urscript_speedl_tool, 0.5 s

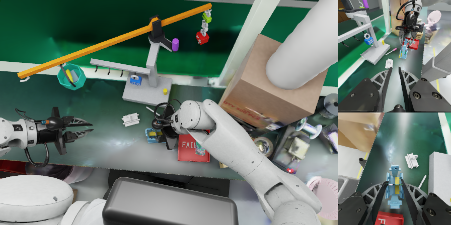R -52 819 159, -53 85 -3, -5 0 100, 38. L -262 720 159, 73 64 24, 32 0 -95, 21. Camera 907, 0 96 28, 100 0 0

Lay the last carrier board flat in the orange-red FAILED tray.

speedl(in_tool([0.016, -0.003, 0.010, -0.31, 0.00, 0.51]), a=5) # right
rq_move(255) # right
speedl(in_tool([0.000, 0.000, 0.000, 0.00, 0.00, 0.00]), a=5) # left
rq_move(190) # left
